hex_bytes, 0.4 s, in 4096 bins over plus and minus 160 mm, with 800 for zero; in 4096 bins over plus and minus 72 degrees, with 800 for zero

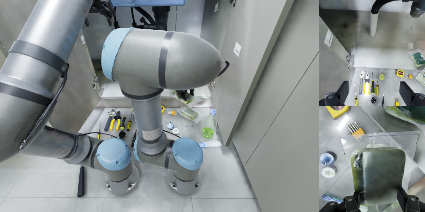R 161 577 741, 25 97 -8, 73 -13 67, 62. L -247 171 713, -2 88 48, 100 1 2, 88. Camera 739, -1 65 76, 100 2 0

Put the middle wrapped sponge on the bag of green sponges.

9178B479880C7FE853C19800800800800800800000
